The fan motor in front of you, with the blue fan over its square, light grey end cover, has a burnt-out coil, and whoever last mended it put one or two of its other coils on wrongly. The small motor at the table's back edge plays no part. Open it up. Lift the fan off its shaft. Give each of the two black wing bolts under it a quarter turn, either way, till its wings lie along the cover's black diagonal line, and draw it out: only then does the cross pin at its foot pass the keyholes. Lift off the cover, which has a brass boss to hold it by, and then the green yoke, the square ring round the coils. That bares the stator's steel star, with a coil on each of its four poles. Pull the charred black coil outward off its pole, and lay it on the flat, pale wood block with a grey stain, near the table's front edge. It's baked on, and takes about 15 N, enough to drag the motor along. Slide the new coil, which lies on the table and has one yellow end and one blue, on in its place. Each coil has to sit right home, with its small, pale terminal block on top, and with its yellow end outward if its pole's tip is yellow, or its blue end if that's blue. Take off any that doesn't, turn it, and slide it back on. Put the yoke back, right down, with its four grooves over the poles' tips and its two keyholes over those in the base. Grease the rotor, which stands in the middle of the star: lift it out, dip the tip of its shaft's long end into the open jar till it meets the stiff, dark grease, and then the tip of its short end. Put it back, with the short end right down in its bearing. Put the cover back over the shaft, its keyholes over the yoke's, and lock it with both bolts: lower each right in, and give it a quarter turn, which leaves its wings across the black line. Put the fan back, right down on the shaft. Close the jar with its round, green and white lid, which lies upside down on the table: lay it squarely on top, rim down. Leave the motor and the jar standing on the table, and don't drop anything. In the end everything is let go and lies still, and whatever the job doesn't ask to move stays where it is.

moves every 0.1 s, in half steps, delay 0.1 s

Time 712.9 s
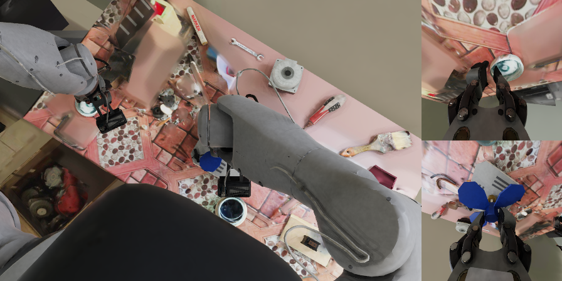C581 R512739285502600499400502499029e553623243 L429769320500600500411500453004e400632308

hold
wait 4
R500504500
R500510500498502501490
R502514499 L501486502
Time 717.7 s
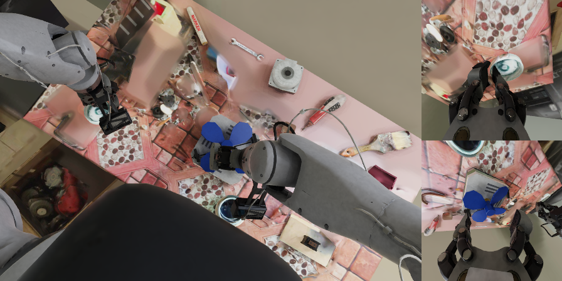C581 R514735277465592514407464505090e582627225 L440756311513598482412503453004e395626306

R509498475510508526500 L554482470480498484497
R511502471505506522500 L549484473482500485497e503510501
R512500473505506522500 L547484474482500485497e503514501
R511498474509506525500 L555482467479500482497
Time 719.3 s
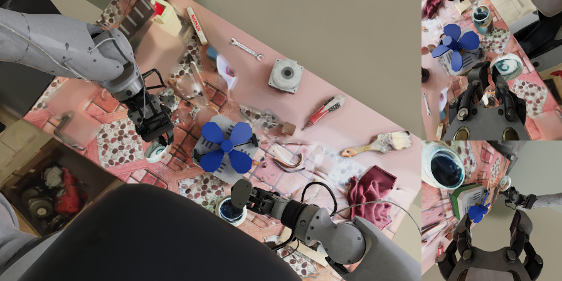C581 R518729260420542542453412498090e599643188 L481740284550557435416514448004e409638310

R511504474504508520500 L549486469481500486497
R511506474504506520500 L545488471481500486497
R511500474509506525500 L554482466479500482497
R512504475506506519500 L547486470481500486497e521540493
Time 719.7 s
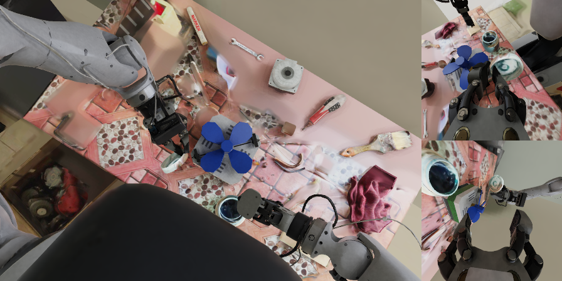C581 R520728255416525548469405494090e598649184 L492736277556540427418515446004e415645310

R506504478506506519500 L549484469481500486497e522542490
R503498480508506523500e489542476 L554482466480498484497
R501504481506504519500e488540474 L551484468481498486497
R490506494502504512500 L544488471482500487497
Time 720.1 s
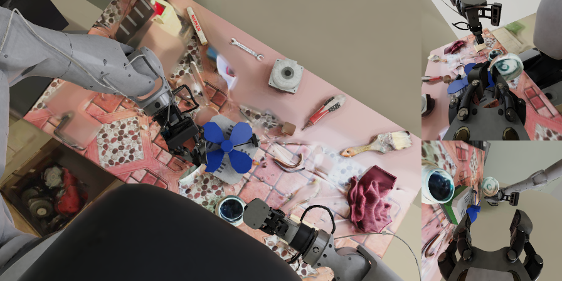C581 R521727252415509552483402489090e597654182 L502732271559523423419516443004e421652308

R478506505501502506500 L541488475483500486497
R474502510 L538490477486500487497
R477502508500500504500e490524494 L529492482489498492497
R487500505e491522484 L521496488493498495497
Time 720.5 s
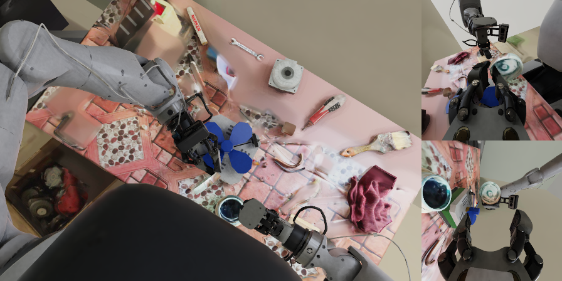C581 R517728253415506553486402489090e595659181 L509729266560510421420516442004e426658306

R487502505 L518496490494500494497
R488504507 L518496490494500494497
R485502506 L516496491495498496497e503520489
R485500506 L514496492495498496497e501518490
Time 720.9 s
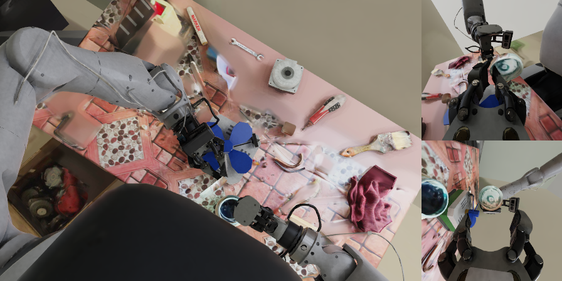C581 R515728255416506554487401489090e594662180 L512728264560505420421517441004e429661305

R485500506e492518490 L513496495494498497497
R483500507e491520487 L513496495494500497497
R489500504 L512496493495500496497
R494500501 L509500495
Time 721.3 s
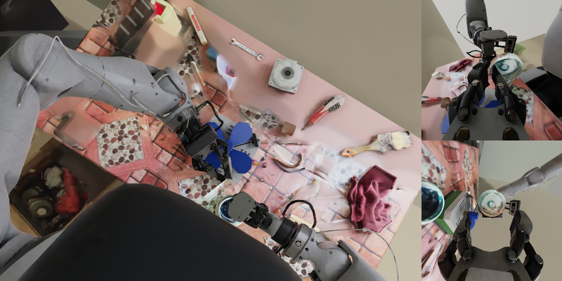C581 R513728256416505554487401489090e593664179 L514727262560501420421516441004e430663303

L504502500
hold
hold
hold
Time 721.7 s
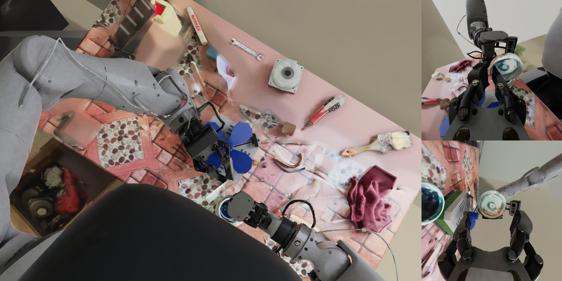C581 R512728256416505554487401489090e593664180 L515727262561500421422517440004e430664303

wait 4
R489502506
R481504511
R480502513
R487502509
R490502508e492514490
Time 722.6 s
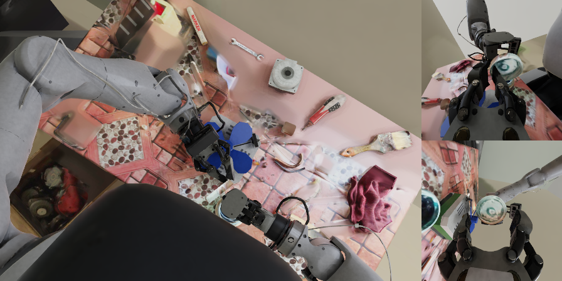C581 R508728258415505553487401489090e592666181 L515727262561500421422517440004e430664303

R490504508e493514488
R490502508
R492504507
R490502510
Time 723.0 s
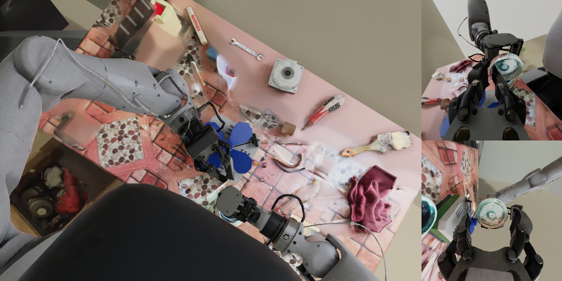C581 R506729260415505553487401489090e590668181 L515727262561500421422517440004e430664303

R495502507
R499500503500502500460
R501502502499502498460e499504489
R500500500500502500460
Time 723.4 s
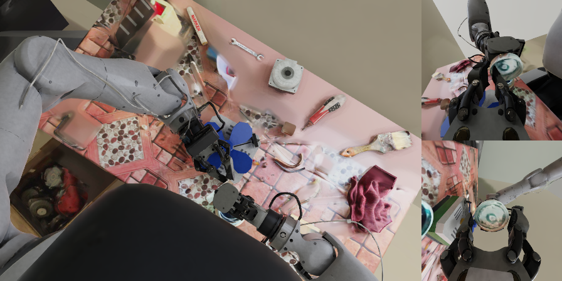C581 R505729261416506554487401490074e590669181 L515727262561500421422517440004e430664303

R502500499500502500460
R502500499500500500460
R502500499500500500460
hold
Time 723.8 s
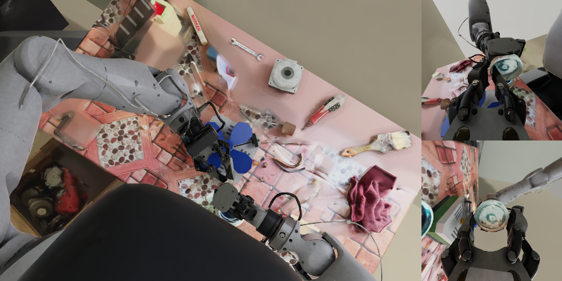C581 R505729261416506554487401490074e590669180 L515727262561500421422517440004e430664303

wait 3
L500500500500500500518
L500500500500500500518
L500498500500500500513
hold
hold
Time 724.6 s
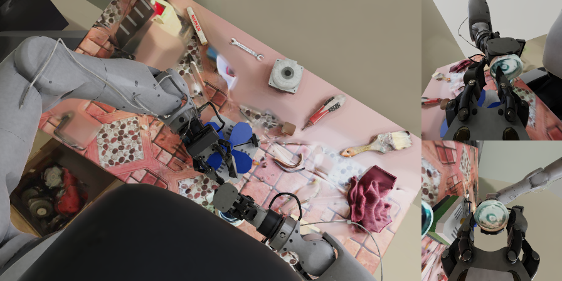C581 R505729261416506554487401490074e590669180 L515727262561500421422517440020e430664303

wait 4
L485500518
L470500537
R515500490496500497490 L455506552508500507500
R531502478492500493490 L446508552516500512500
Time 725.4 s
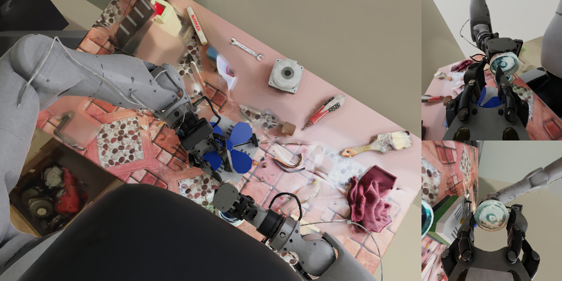C581 R506729260416506554486401490074e590668179 L510727268561502421421517440020e427662304

R529502482494500494490 L460502536512500509500
R516508491484500488490 L459500529517500514500e449468512
R505514493473500480490 L447502529524500519500e433452514
R505508493472500479490e514472479 L442496541527498520500
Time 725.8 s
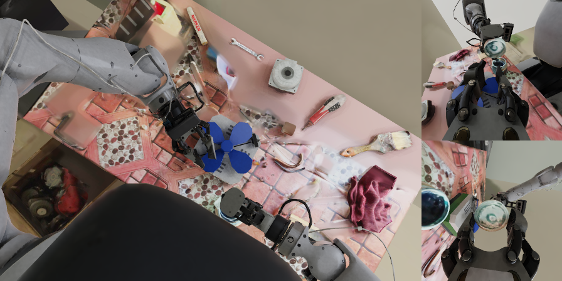C581 R510732257418522552476403503074e593663176 L500728276560520422420516442020e418653307

R504508491472500479490e510476481 L441498537528500521500
R504506495472500479490 L440498535529500520500
R504504495472500479490 L440498535529500520500
R504504498474500478490 L441498537528502521500
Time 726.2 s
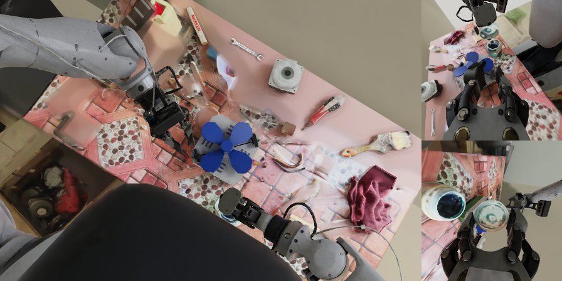C581 R511735255424547545461412525074e595659174 L487729283555545429417515446020e405642308

R502506495474498478490 L441498537528500521500
R502508495472498479490 L449498532523500517500e449470482
R500508496472498479490 L456496524519500514500e458480482
R498506496472498479490 L480498513511500508500
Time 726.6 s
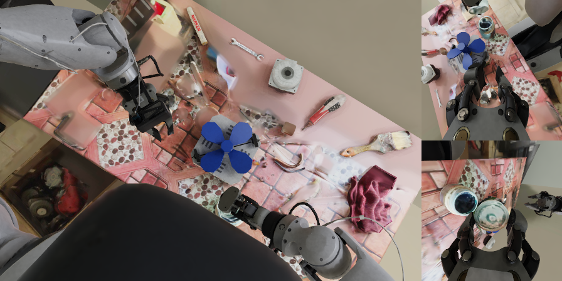C581 R513739252434568532446428543073e596656178 L476729290547564439415513448020e396635306

R496504497473498480490 L495496503
R497506499475498479490
R497508499474498478490
R497508499474498478490
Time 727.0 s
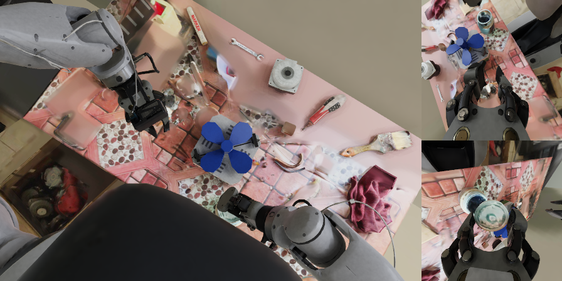C581 R513742250446583514436449557073e595656187 L476729291547565440415513448020e394634305

R498508501474498478490
R498508501472498479490
R497508504473498480490
R497504506486498487490e485484556
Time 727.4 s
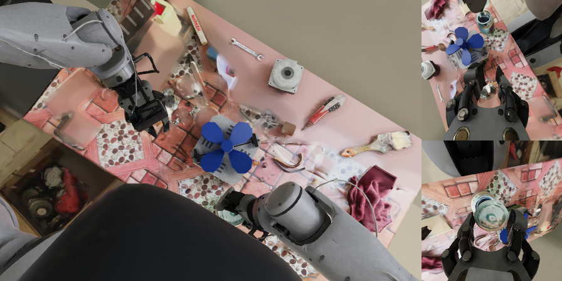C581 R514745248460592495430473566073e592656199 L476729291546565440415513448020e394634305

R497504504486498487490e484462570
R506512494478498480490 Le507490505
R505508502484498484490 Le510490506
R505508502485496485490e467452573
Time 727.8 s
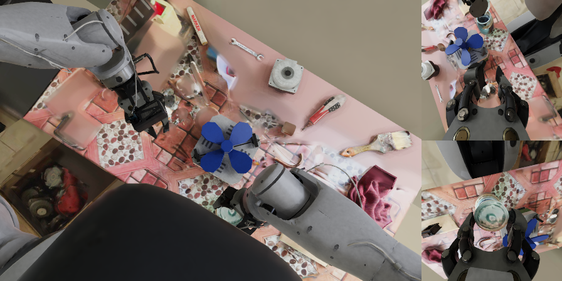C581 R514746248468593484428487568073e587650213 L475729290546565440415512449020e395633306

R507510496480498481490e454444582
R509508504490496485490
R504502507499496494490
hold
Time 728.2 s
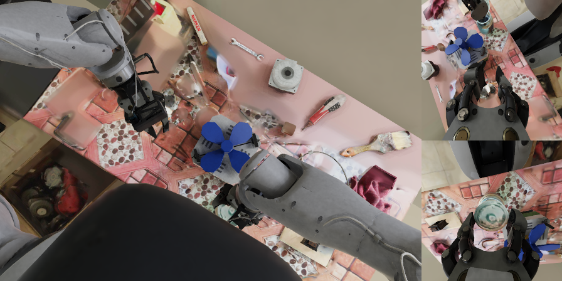C581 R515747247476594475427499568073e582643223 L475729291546565440415512449020e395632306

hold
hold
R499512498
R498522496498500501490
R497518495e484484520
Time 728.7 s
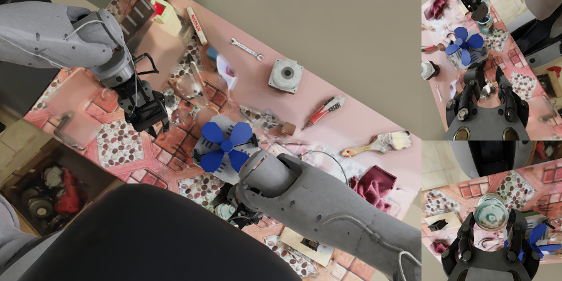C581 R515749247476594475427499568073e581643224 L476729291546565440415512449020e395632306

R497516495e480474527
R504514500
R504516500
R500510500e482482521
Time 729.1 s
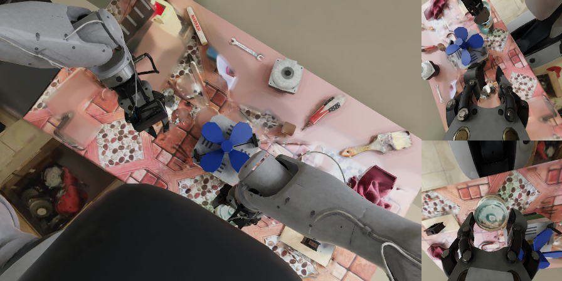C581 R515752247476594475427499568073e578641228 L476729291546565440415512449020e395632306

R498510496e478476526
R504512500
R504514500
R500508500e486492512
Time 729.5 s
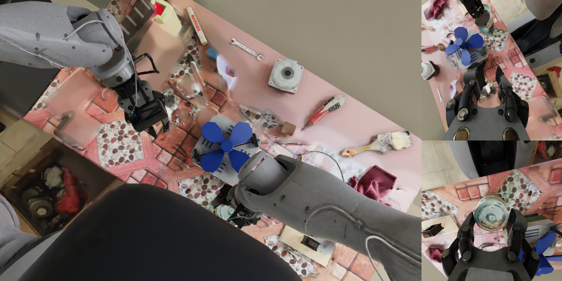C581 R515755247476594475427499568073e576638230 L476729291546565440415512449020e395632306

R498504496e488490511
hold
hold
hold
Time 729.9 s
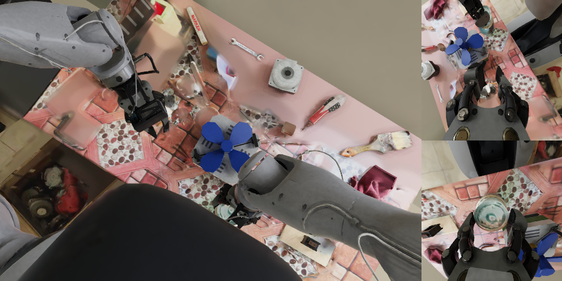C581 R515755247475594475427499568073e574638231 L476729291546565440415512449020e395632306

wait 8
R501502497498498501515
R501502497498498501515
R501502497500500500512
hold
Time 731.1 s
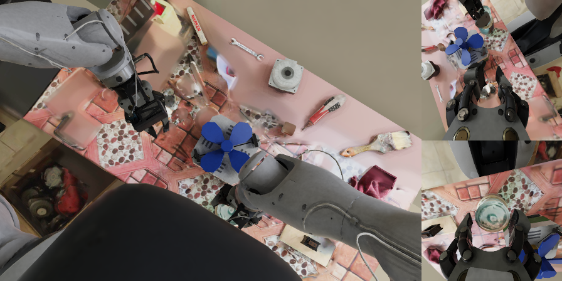C581 R515755247475593474427499568086e574637232 L476729291546565440415512449020e395632306

hold
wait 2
R498478501
R498456501
R507426508
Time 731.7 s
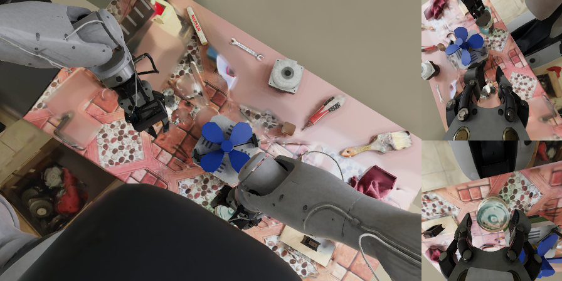C581 R514751246475593473427500568086e575633231 L476729291546565440415512449020e395632306

R515408507e503404494
R541430512e501410490
R570464512
R578480510
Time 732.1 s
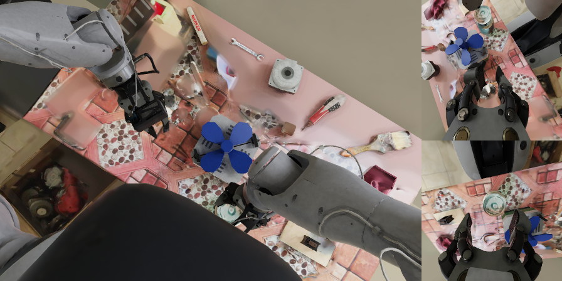C581 R521738247475593474426499567086e577621228 L476729291546565440415512449020e395632306

R571482509
R563484511e502462487
R553486510e494462494
R548488508
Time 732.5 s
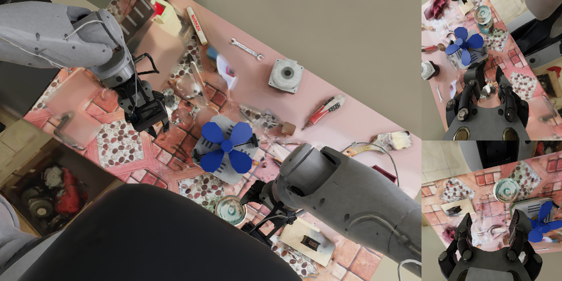C581 R533735248474593474427499568086e580615225 L476729291546565440415512449020e395632306

R536490508
R521494505
R518494504
R517494502
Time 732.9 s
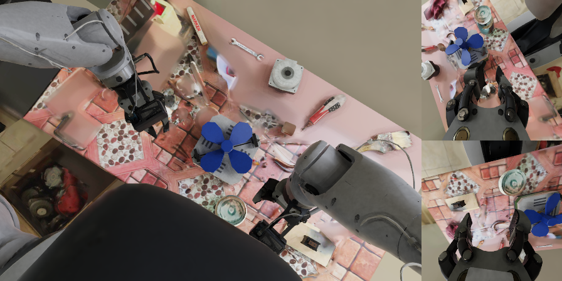C581 R538734248475593474426499568086e579612224 L476729291546565440415512449020e395632306

R519494506e494486501
R518494504e492486502
R520496503
R518496504
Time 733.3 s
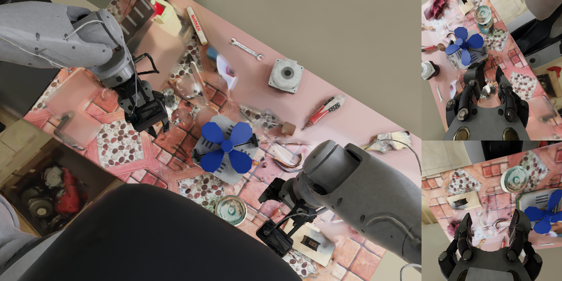C581 R541733249475593474427499568086e579610223 L476729291546565440415512449020e395632306

R514496504
R509496504
R505498502
R504498503
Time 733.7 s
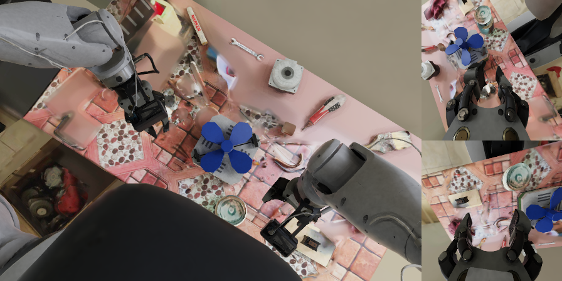C581 R542733249475593474427499568086e579610223 L476729291546565440415512449020e395632306

hold
hold
hold
hold
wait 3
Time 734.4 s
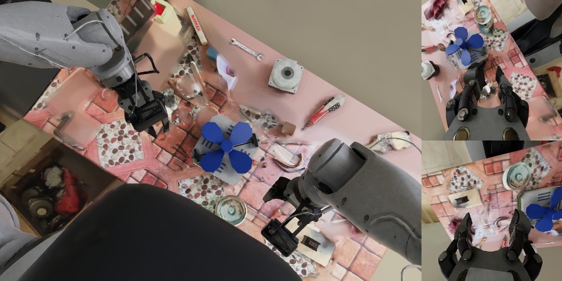C581 R543733249475593474427499568086e579609223 L476729291546565440415512449020e395632306

hold
hold
hold
hold
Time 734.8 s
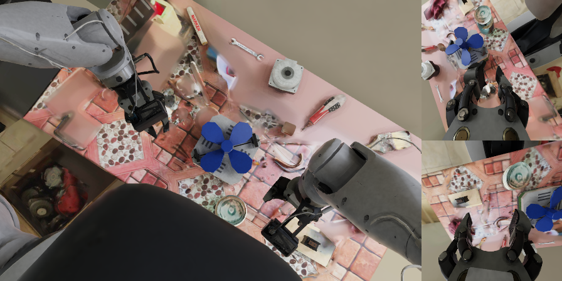C581 R543733249475593474427499568086e579609223 L476729291546565440415512449020e395632306

hold
hold
hold
hold
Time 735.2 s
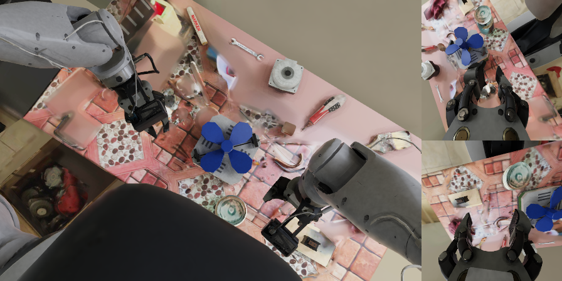C581 R543733249475593474427499568086e579609223 L476729291546565440415512449020e395632306

hold
hold
hold
hold
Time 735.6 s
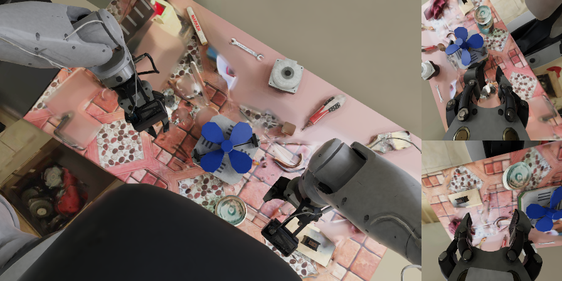C581 R543733249475593474427499568086e579609223 L476729291546565440415512449020e395632306

done
